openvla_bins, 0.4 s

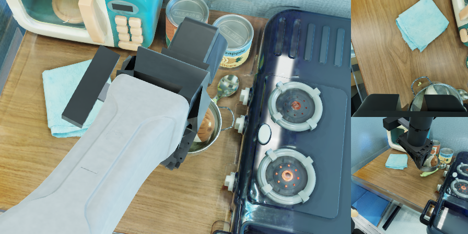R -5 44 706, -22 17 96, 43 -87 25, 5. Camera 756, 0 -40 -92

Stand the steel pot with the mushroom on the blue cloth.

93 116 139 128 122 117 0
